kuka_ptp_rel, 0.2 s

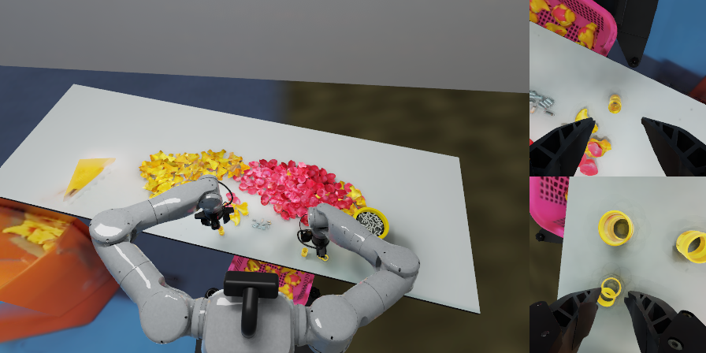R joints -16 -35 -9 -98 -2 40 76, 346 -267 41, -16 -13 -98, 99 4 -17, 32. L joints -13 -42 24 -103 2 -22 -73, 397 172 152, 0 0 -100, -25 97 0, 49. Camera -116 -28 1301, 55 1 -84, 6 -100 2

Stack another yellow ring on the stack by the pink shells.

R: PTP_REL {A1 -2.57, A2 1.25, A3 1.02, A4 -0.87, A5 1.30, A6 3.10, A7 -3.88}
R: GRIP(31.6)
L: GRIP(50.5)
